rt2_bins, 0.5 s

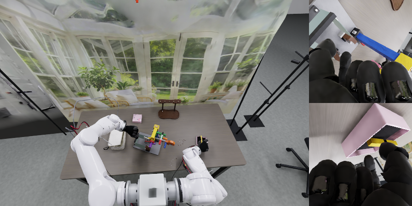R 433 -472 47, 81 -13 -57, 13 99 -5, 22, tips -16 -134 205, -5 -158 197, -10 -118 108, 4 -116 106, 15 -113 97. L 470 137 194, 25 -8 -97, -33 -94 -1, 19, tips -11 144 196, -2 157 183, -8 128 111, 4 125 96, 20 119 86. Camera -103 -8 1268, 65 -3 -76, -5 -100 -1

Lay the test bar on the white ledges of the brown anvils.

0 134 127 120 128 128 128 195 128 128 128 128 128 128 128 128 128 128 128 128 128 128 128 128 128 128 128 128 128 197 128 128 128 128 128 128 128 128 128 128 128 128 128 128 128
